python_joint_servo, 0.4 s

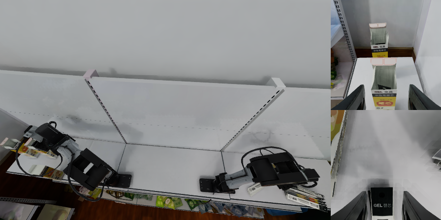R joints -84 98 56 -31 -5 -16, 51 -655 36, 11 -28 -95, -92 -38 0, 38. L joints 61 71 46 7 -24 -7, 131 690 259, 7 96 -28, 100 -7 0, 45. Camera -121 -12 882, 62 3 -78, 5 -100 0
right.servo_j([-1.462, 1.713, 0.972, -0.536, -0.082, -0.272])
right.gripper.move(0.038)
left.servo_j([1.073, 1.232, 0.811, 0.114, -0.415, -0.122])
left.gripper.move(0.045)

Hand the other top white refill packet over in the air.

right.servo_j([-1.457, 1.751, 0.966, -0.519, -0.077, -0.269])
left.gripper.move(0.046)
